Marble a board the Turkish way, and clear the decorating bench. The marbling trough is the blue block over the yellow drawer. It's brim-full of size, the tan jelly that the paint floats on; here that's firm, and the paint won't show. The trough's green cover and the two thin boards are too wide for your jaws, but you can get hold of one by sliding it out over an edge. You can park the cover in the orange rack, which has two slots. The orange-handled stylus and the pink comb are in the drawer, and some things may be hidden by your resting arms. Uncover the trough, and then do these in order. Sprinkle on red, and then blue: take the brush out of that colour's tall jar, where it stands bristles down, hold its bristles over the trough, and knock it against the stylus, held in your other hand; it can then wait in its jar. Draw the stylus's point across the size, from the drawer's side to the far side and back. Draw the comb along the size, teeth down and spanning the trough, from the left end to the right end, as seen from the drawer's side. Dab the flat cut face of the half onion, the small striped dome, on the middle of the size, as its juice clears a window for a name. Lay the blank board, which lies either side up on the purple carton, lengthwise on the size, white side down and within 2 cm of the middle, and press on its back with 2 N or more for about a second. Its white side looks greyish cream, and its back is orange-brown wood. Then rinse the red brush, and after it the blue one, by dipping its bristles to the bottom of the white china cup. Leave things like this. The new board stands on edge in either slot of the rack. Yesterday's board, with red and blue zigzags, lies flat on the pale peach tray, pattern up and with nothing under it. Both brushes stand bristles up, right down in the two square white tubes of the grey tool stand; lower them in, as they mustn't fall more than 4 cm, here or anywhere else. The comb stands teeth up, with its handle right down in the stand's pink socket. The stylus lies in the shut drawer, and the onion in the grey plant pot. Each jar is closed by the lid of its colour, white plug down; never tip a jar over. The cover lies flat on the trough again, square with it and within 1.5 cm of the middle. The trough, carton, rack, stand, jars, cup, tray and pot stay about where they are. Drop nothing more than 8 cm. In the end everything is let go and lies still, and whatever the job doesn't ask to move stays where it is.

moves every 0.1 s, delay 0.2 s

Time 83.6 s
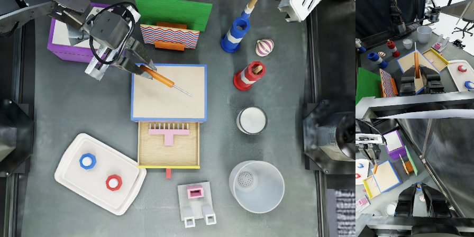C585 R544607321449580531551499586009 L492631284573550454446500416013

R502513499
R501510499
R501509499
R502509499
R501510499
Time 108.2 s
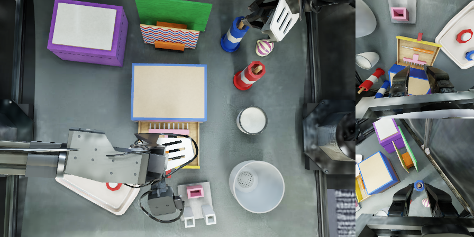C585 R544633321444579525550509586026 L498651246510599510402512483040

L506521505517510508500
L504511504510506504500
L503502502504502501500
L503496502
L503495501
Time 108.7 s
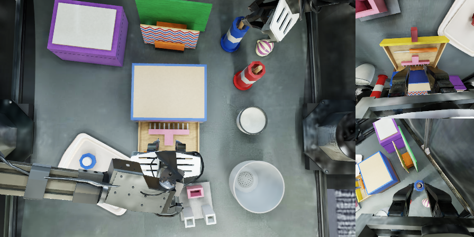C585 R544633321444579525550509586026 L499661247499594534400498502040

L503494500
L502496501
L501496500
L501497500
L501497501
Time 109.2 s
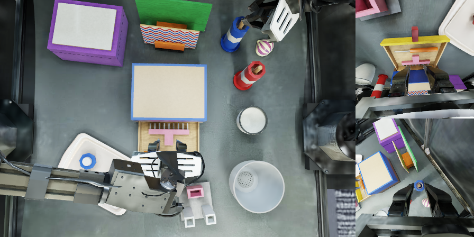C585 R544633321444579525550509586026 L500660247499594535400499501040

L501497500
L501497500
hold
L500498500
L500498500
L500498500
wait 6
L499504501
L500507501
L499513503500501501500
L499518504
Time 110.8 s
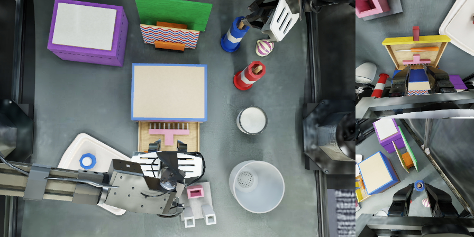C585 R544633321444579525550509586026 L500660247501594534400500502040

L499523505
L498526505
L497524505
L497520504
L497514503
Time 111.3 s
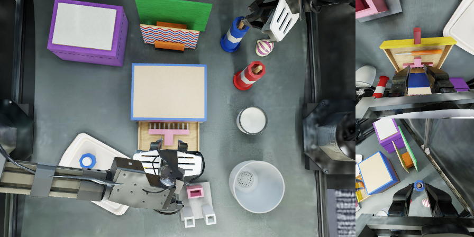C585 R544633321444579525550509586026 L501665248502594534400501504040

L497511503
L496510503
L496509502
L497508502
L497508503
L497507503
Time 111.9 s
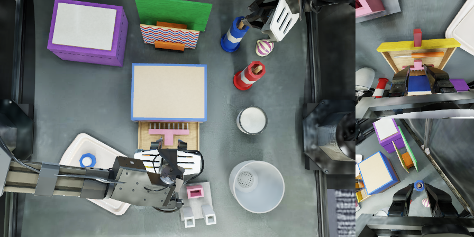C585 R544633321444579525550509586026 L501667248502594534400501503040

L499504502
L499502501
hold
hold
hold
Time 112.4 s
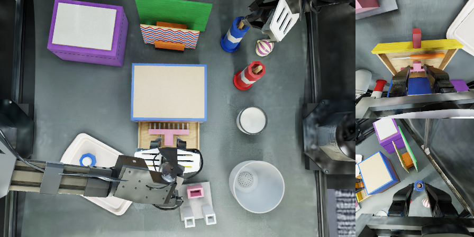C585 R544633321444579525551509586026 L500669249500594534400499503040

L500500500500500500467
L500500499500501500467
L500500499500500500480
L500500500500500500484
L503494498500500498484
L506489497499500497484
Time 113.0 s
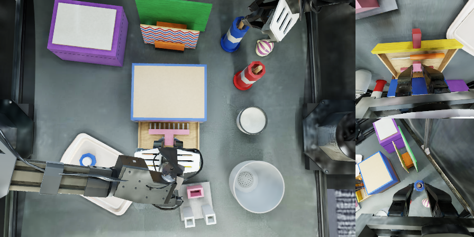C585 R544633321444579525551509586026 L500669249500594534400499502024

L506482493499501497490
L507475488499501496490
L507462487499501496490
L505454487499501497490
L512454486499500492490
L520457485498500487490
L533466483495497477490
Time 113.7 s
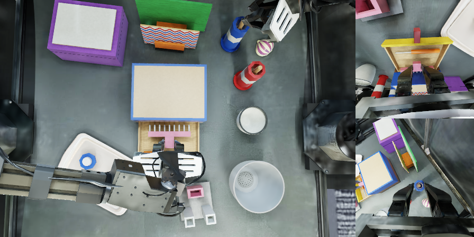C585 R544633321444579525551509586026 L501660247501594534400500501024

L544471482493495469490
L545474482490495465490
L539475483488495465490
L529474484485495466490
L522473485482496468490
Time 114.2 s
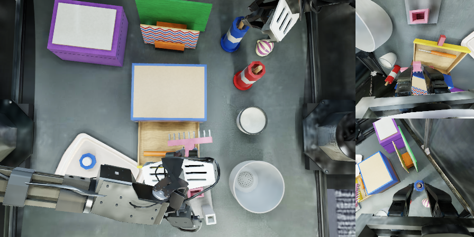C585 R544633321444579525551509586026 L515650242532591527407536491024

L510472487479496470490
L501474491476496472490
L489476497473496475490
L481478499471497478490
L473480505469496481490
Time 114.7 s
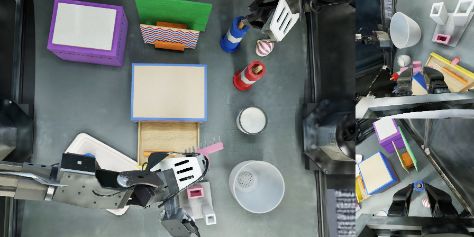C585 R544633321444579525551509586026 L520643236567574506432565466024

L467482509468496482490
L463483519467493484490
L460486526468492486490
L458489536469490488490
L458491541470488488490
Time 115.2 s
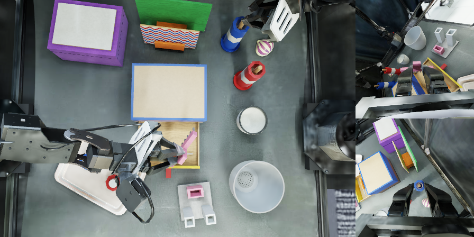C585 R544633321444579525551509586026 L506637241585551484454555430024

L461494549472486490490
L463496552473484491490
L467497556475483492490
L469499556477483492490
L476501547482486493490
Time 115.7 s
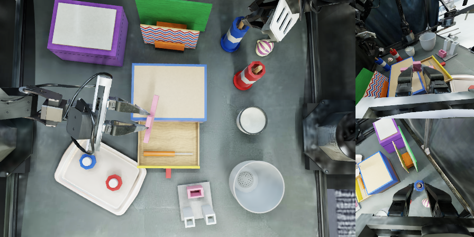C585 R544633321444579525551509586026 L486634264595528487481519404024

L482501536487489495490
L490504518492494498490
L496504506497498499490
L500503499
L500503500
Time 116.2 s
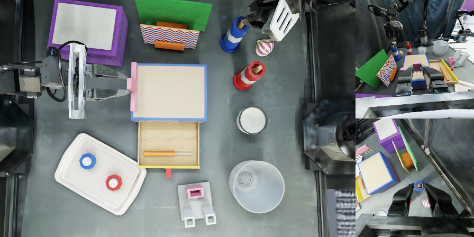C585 R544633321444579525551509586026 L479634279598520498498502400024

L500503500
L500504500
L500503500
hold
hold
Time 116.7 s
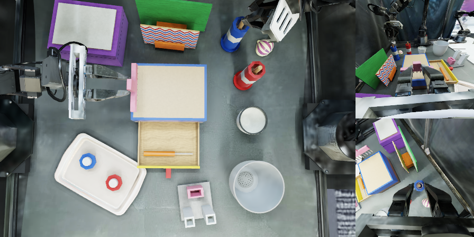C585 R544633321444579525551509586026 L479634279598519498497501400024

hold
L500504501
L500509501
L499513500
L498515501499500499490
L499511501
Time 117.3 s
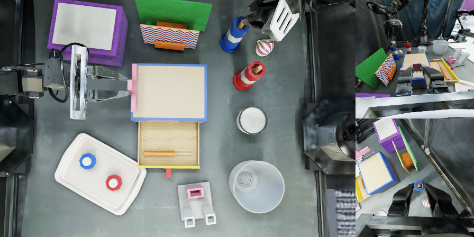C585 R544633321444579525551509586026 L479637279598519498497501400024

L499505501
hold
hold
L499503500
L500504500
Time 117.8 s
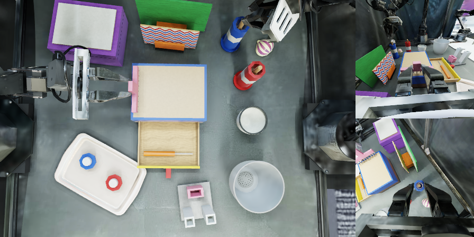C585 R544633321444579525551509586026 L479640279598518497497500400024

L502504501
L504503500501500499490
L513501501
L522500500
L529500497
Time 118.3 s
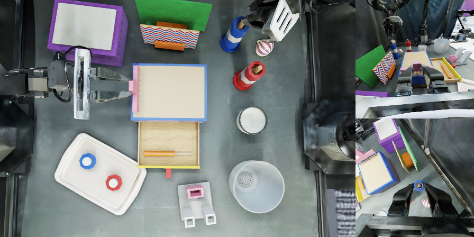C585 R544633321444579525551509586026 L480641280599517499499501400024

L532500497
L532500497
L532500497
L532499497
L533499497
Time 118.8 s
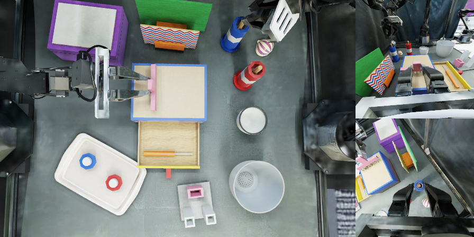C585 R544633321444579525551509586026 L491641280599517499498501400024

L533500497
L533499497
L533499496
L533498495
L533499495
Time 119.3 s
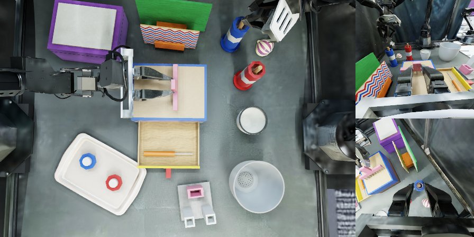C585 R544633321444579525551509586026 L506641280599517499499501400024

L533499495
L527499496
L522498495
L513499495
L508498495
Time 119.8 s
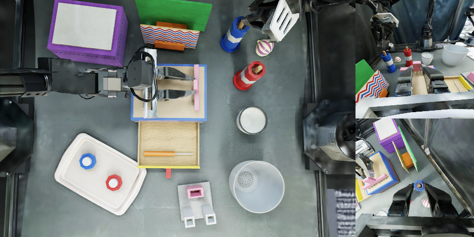C585 R544633321444579525551509586026 L517641280599517499499501400024

L504498495
L503498496
L503499495
L503498496
L502499496
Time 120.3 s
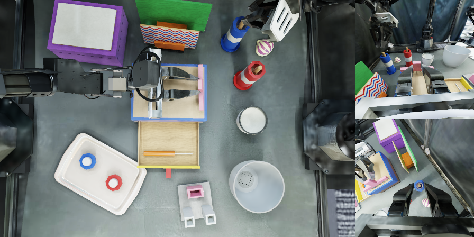C585 R544633321444579525551509586026 L519641280599517499499501400024

L501499495
L501499496
L500499497
L500499498
hold
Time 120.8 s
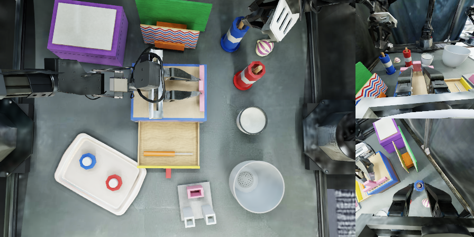C585 R544633321444579525551509586026 L519641279598517498498501400024

hold
R498497497503499501500 L500494500
R497496494506498502500 L500487499500500498490
R495490489511497506500 L500473502499499496490
R492487483514496508500 L500460505497498494490
R491486480516496508500 L500453513490494488490
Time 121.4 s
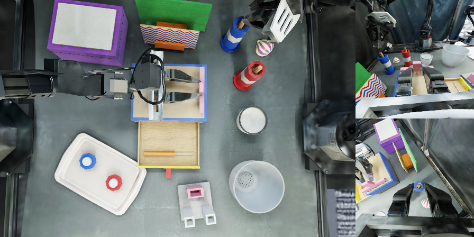C585 R544632320441575530549504587026 L519639278598518497497501400024

R490486479517497508500 L500451519484490482490
R491487480517498508500 L501450525479488477490
R492488481517499507500 L499452527477486476490
R494491484514499506500 L498453528476486475490
R495492487511499505500 L498456528475486475490
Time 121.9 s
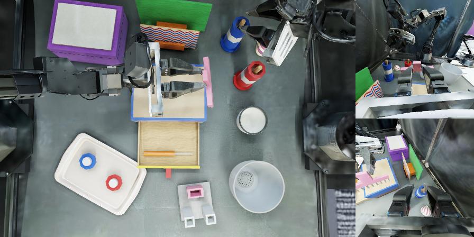C585 R540625313432559544546488588026 L520624282600499505505481402024

R498496490507499503500 L499457526475486475490
R498499492505500502500 L499457527476486475490
R498500493504500502500 L499464523481488479490
R497500493504499502500 L498471520485490483490
R499500496 L498483514491494490490
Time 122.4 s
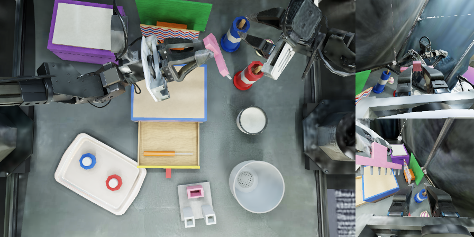C585 R539621308428547551547478586026 L520606292590470532509441420024

R499501497 L498490510496496495490
R500502497501500500500 L498493507499498498490
R500501498 L499494505
R499502497501500501500 L499494505
R499502496 L498493505
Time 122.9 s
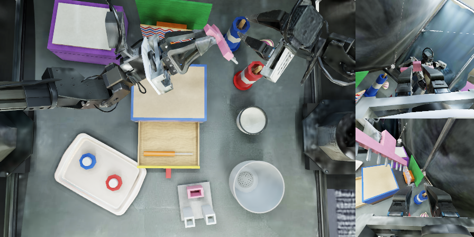C585 R538620308428544553547476585026 L520603295586467538508434425024

R497500493504499502500 L498495505
R496497490506498503500 L498494504
R493494485510498505500 L499496504
R491491482514498506500 L498497503
R491489480515499507500 L498497503
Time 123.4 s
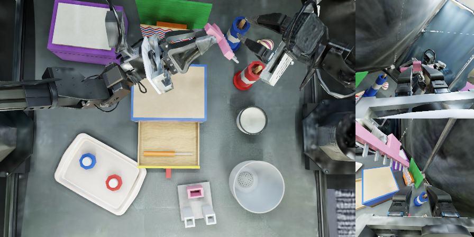C585 R537618305426537556548472583026 L520602295586466539508434425024

R492488480515500507500 L499498501
R493488482515502506500
R493490482515503505500
R493491482514504505500
R493490482514504505500
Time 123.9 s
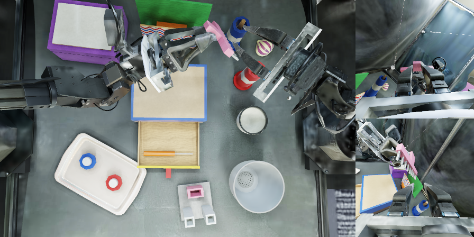C585 R534612298423516562552459575026 L519602295585466539508434425024

R493490483515504506500
R493491482515505505500
R494492484513504504500
R494492486510503503500
R496495492506502502500
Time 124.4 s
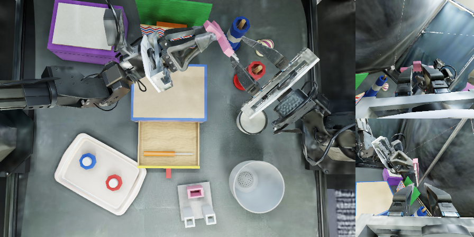C585 R531606290428494569562448559026 L519601296585466539508434425024

R497497495503500501500
R497499497
R498500498
R498500497
R498500497
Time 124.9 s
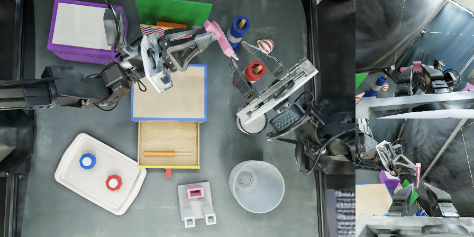C585 R530605289430489571564447555026 L519601296585466539508434425024

R498501498
R499500499
R498500499
R499500499
hold
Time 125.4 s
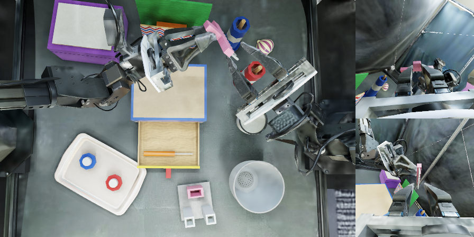C585 R530605289429489570563446555026 L519601296585466539508434425024

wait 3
R498499502
R496498504500499499500
R491498510500499498500
R489498515499500497500
R488498516
R488497516
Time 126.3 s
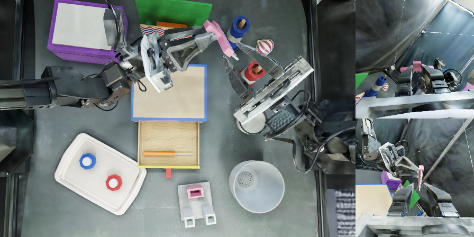C585 R527605289428490568561446557026 L519601296585466539508434425024

R492498512
R496499508
R498500504
R500500503
R501500503
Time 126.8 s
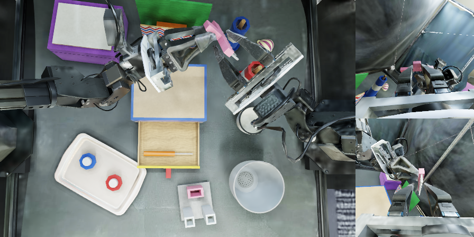C585 R523604293427492568560445557026 L519601296585466539508434425024

R501499503
R501499504501501501475
R501499503501501501475
R501500502500500500487
R500499499500500500491
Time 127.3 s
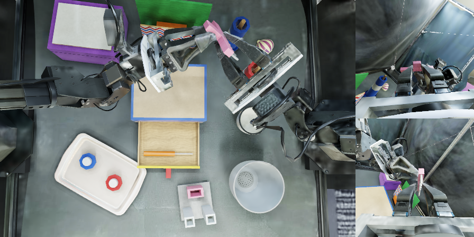C585 R523604294428491569561445557010 L519601296585466539508434425024

R500500500500500500491
R500500500500500500491
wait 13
L500500500500500500517
L500499501501500499517
L500499500500500499514
hold
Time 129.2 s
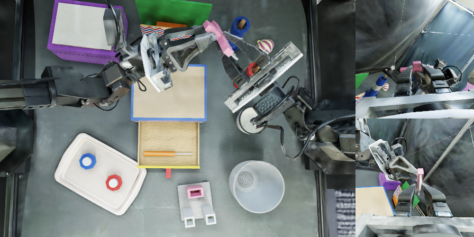C585 R523604294428491569561445557011 L519601296585466539508434425032

L496503499
L492505498
L484507493
L478509490
R500491501498497499491 L480507489
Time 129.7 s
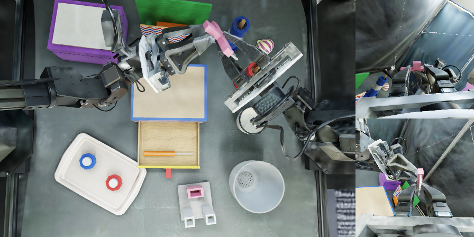C585 R523604294428491569561445557011 L518602295585465539508434425040

R500482502496494499491 L484506491
R499467503492489498491 L490504495
R498459503489485496491 L494502497
R498458501486483495491 L497502499
R499462498485482494491 L498501498
